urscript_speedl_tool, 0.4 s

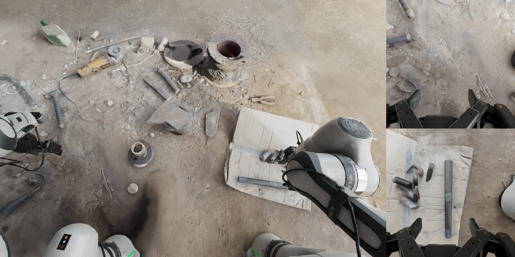R 356 712 138, -2 99 -11, -15 -11 -98, 88. L -568 693 215, 1 100 0, 100 -1 0, 88. Camera 893, 0 91 42, 100 0 0

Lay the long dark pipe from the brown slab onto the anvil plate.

speedl(in_tool([-0.003, -0.001, 0.098, 0.01, 0.01, 0.02]), a=5) # right
rq_move(82) # right
speedl(in_tool([0.000, 0.000, 0.000, 0.00, 0.00, 0.00]), a=5) # left
rq_move(1) # left
